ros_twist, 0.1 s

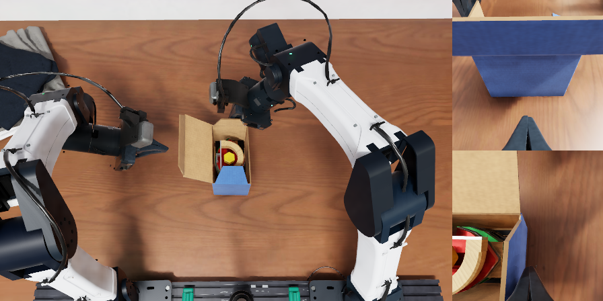R 382 13 127, -4 54 -84, 100 2 -3, 0. L 300 166 147, 2 -88 -47, -100 -2 0, 0. Camera 61 32 795, 34 0 -94, 0 -100 0

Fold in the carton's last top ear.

right_twist: {linear: {x: -0.001, y: 0.003, z: 0.006}, angular: {x: 0.01, y: -0.02, z: 0.00}}
right_gripper: {position: 0.000}
left_twist: {linear: {x: 0.000, y: 0.000, z: 0.000}, angular: {x: 0.00, y: 0.00, z: 0.00}}
left_gripper: {position: 0.000}
